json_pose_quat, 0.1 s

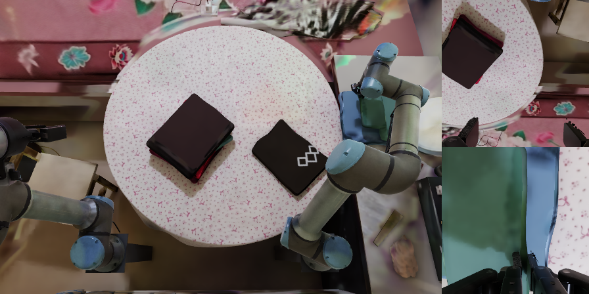R 684 -678 190, 0 -17 -98, 0 98 -17, 9. L 268 393 723, 49 -1 -87, -1 100 -1, 88. Camera -2 0 1355, 34 -2 -94, 0 -100 2
{"right": {"position": [0.684, -0.678, 0.190], "rotation": [0.001, -0.002, 0.996, -0.087], "gripper": 0.009}, "left": {"position": [0.268, 0.393, 0.723], "rotation": [0.254, -0.005, 0.967, -0.006], "gripper": 0.088}}

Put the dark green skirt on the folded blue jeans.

{"right": {"position": [0.692, -0.653, 0.150], "rotation": [-0.001, -0.002, 0.996, -0.086], "gripper": 0.000}}
